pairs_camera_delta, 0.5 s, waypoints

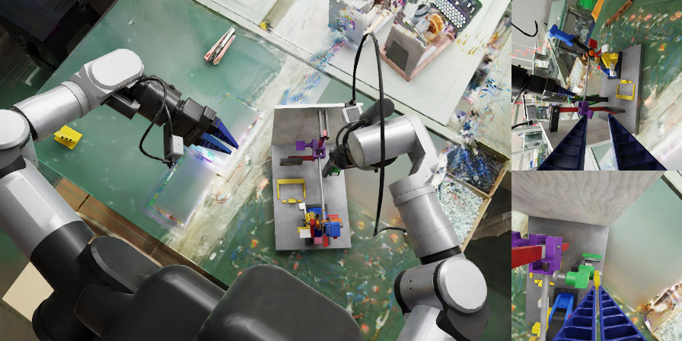R 229 -25 1004, -4 4 100, 98 -19 5, 6. L -56 -49 925, 77 54 33, -58 37 73, 29. Camera 1130, 0 -28 -96

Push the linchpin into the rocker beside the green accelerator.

R: position x=+0 y=+2 z=+8 rotation rx=+0.0 ry=+0.0 rz=+0.0 grip=-6 | L: position x=+0 y=+0 z=+0 rotation rx=+0.0 ry=+0.0 rz=+0.0 grip=+1
